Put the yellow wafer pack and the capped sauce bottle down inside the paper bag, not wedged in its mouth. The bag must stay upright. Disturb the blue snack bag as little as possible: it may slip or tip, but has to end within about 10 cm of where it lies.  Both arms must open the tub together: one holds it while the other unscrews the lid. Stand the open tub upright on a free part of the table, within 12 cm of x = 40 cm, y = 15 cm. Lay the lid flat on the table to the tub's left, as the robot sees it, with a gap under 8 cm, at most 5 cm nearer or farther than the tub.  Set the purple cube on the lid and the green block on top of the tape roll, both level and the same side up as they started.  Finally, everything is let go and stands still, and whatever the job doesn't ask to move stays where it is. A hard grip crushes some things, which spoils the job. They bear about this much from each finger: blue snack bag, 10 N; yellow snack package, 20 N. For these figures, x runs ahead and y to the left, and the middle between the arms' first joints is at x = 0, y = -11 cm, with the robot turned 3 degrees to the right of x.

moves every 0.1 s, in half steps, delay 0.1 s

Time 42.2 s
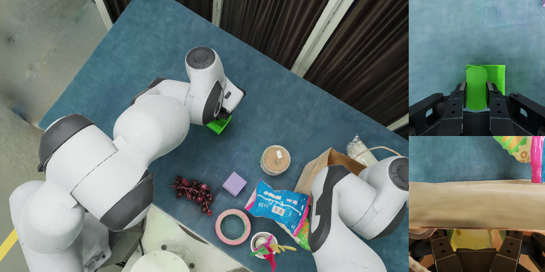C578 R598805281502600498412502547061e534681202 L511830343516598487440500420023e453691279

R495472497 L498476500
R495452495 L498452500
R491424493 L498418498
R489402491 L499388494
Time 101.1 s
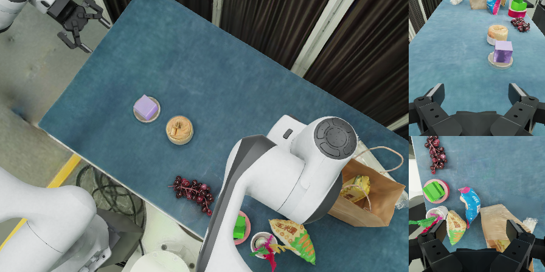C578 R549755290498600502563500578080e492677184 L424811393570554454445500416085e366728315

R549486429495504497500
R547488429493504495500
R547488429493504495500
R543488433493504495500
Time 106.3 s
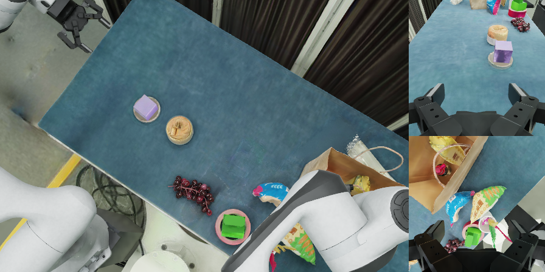C578 R572760260493600500508501400085e480682190 L424811393570554454445500416085e366728315

R505546451507542507500
R503534461507534505500
R504540455509536505500
R506546453509540507500
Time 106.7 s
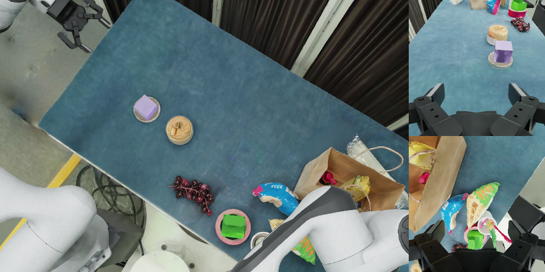C578 R574768253490599502490501401085e479683191 L424811393570554454445500416085e366728315

R503534463509534505500
R504542457509538507500
R506546455509542507500
R504534467509534505500
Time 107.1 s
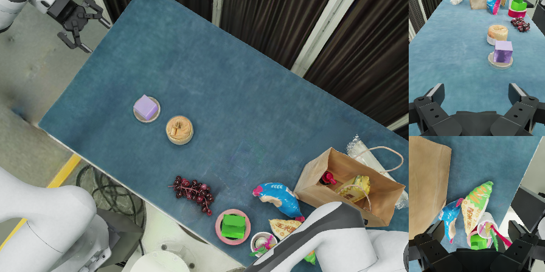C578 R576775246487599505471501404085e479683192 L424811393570554454445500416085e366728315

R503542465507536507500
R504550467509542507500
R500564472509550509500
R499576476510552511500
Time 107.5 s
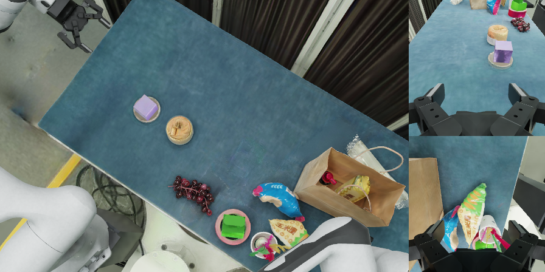C578 R577781240486599508456501410085e479683193 L424811393570554454445500416085e366728315

R491584493508548511500
R486592512508542511500
R484588528508534511500
R483590535505524509500
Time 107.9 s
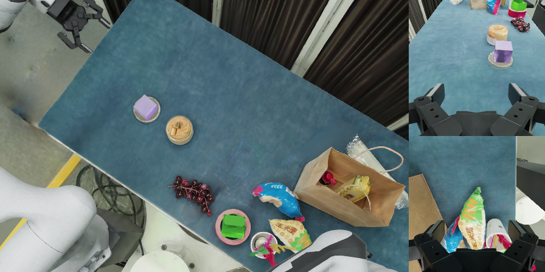C578 R577793235487598514434501424085e480683194 L424811393570554454445500416085e366728315

R483586537507514509500
R485578536507508509500
R485568534507506509500
R486556532507504509500
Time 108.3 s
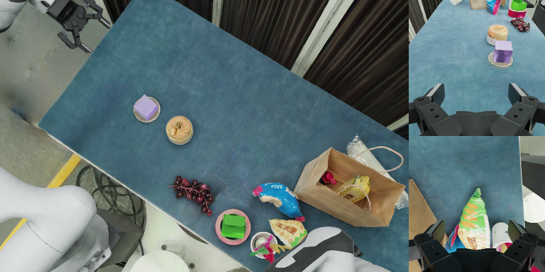C578 R575806237487598515428501431085e489680195 L424811393570554454445500416085e366728315

R488546532507504509500
R488538530507502507500
R490534528507502507500
R489530526507502505500
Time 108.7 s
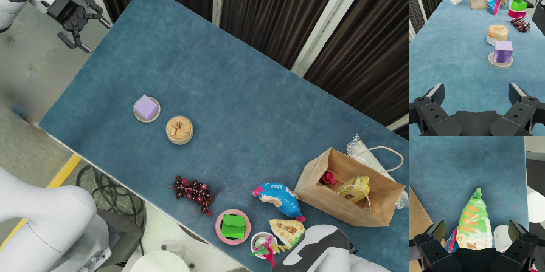C578 R574812238486598515427500431085e496678195 L424811393571554454445500416085e366728315

R491528523507502505500
R491528523507502505500
R489526524507502505500
R491522521507502505500
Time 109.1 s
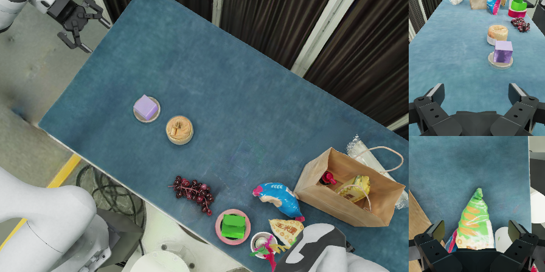C578 R574815239486598515427500431085e500677195 L424811393571554454445500416085e366728315

R491516521507502507500
R493512519507502507500
R495508519507502505500e519498505
R495508519507502505500e517498506
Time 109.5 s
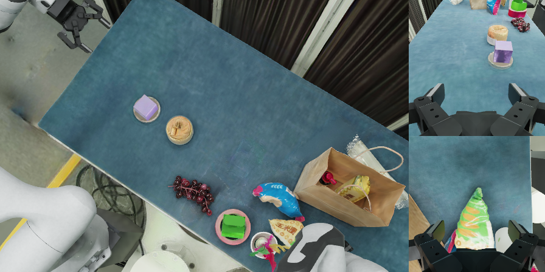C578 R573817239486598515427500431085e502677195 L424811393571554454445500416085e366728315

R497506519507502505500
R498504516506500503500
R502502514505500503500
R503500510
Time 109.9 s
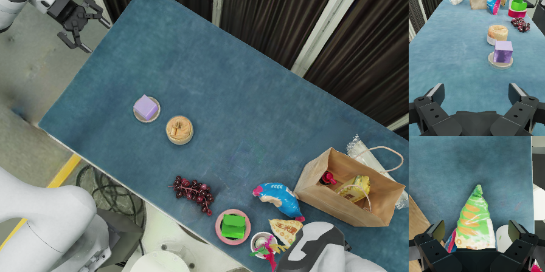C578 R572817241485597517426500433085e503677196 L424811393571554454445500416085e366728315

R503500508
hold
hold
hold
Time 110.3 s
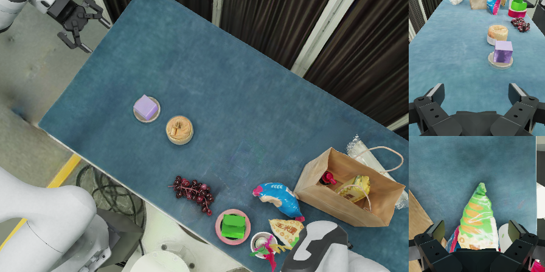C578 R573818242483597518426500433085e505677196 L424811393571554454445500416085e366728315

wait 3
R499498496
R499498496
R499498496
R499498496
R496518499
R490538501
R486558504
R481570507
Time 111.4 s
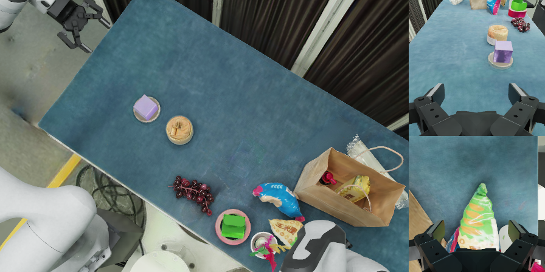C578 R573819242485597517427501432085e507677196 L424811393571554454445500416085e366728315

R481572511
R482568513503502506500
R486562514503502506500
R487558512
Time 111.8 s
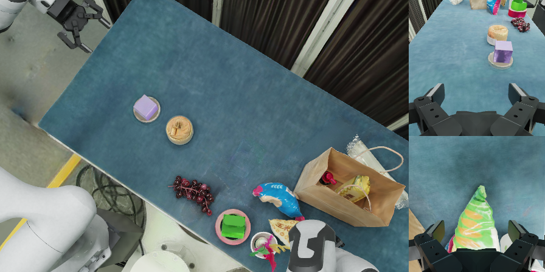C578 R571828243486597518427502432085e519677195 L424811393571554454445500416085e366728315

R487556512
R487552512
R489542510
R491530507
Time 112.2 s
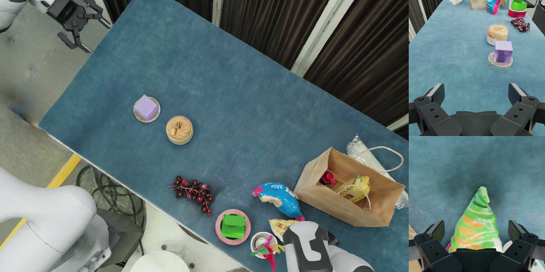C578 R570834244485597518427502432085e533678193 L424811393571554454445500416085e366728315

R493518505
R495510507
R499506506
R499504506498500500463
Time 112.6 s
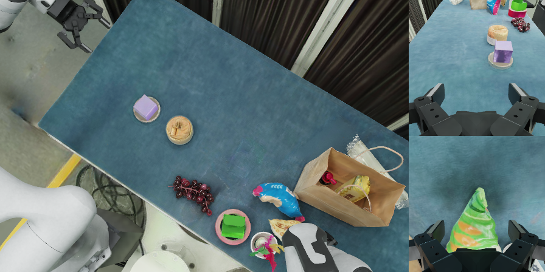C578 R569837244484597519427501432085e538680193 L424811393571554454445500416085e366728315

R499504506498500500463
R499504506500500500464
R499504504500500500479
R500504502500500502493
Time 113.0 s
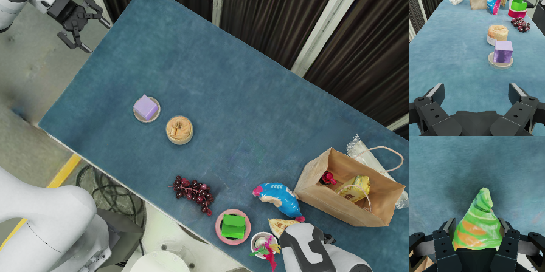C578 R569837245484597518427501432052e539680193 L424811393571554454445500416085e366728315

hold
hold
hold
hold
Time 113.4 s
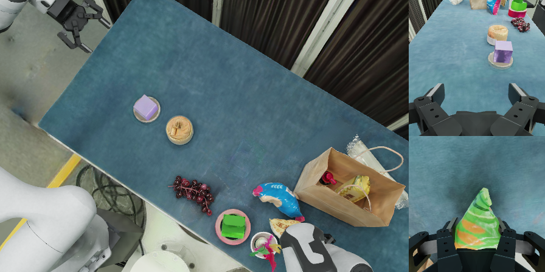C578 R569837245484597518426500432049e539680193 L424811393571554454445500416085e366728315

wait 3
R497498506
R497498510
R498496514
R498496516
R498498516
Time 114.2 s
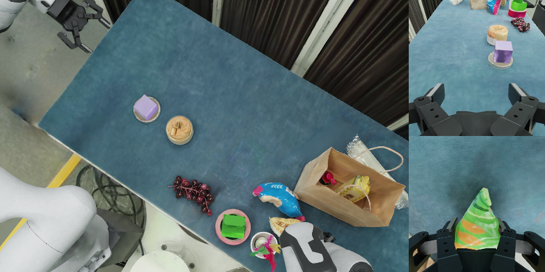C578 R569837246484597518427500432049e540681193 L424811393571554454445500416085e366728315

R500498514
R502498514
R502500514
R502500516
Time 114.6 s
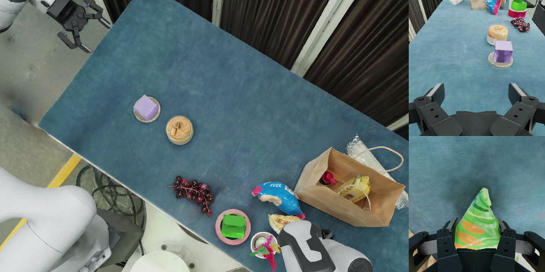C578 R568837248483597518427500432049e540681193 L424811393571554454445500416085e366728315

R502500516
R502500514
R501498510
R503498506
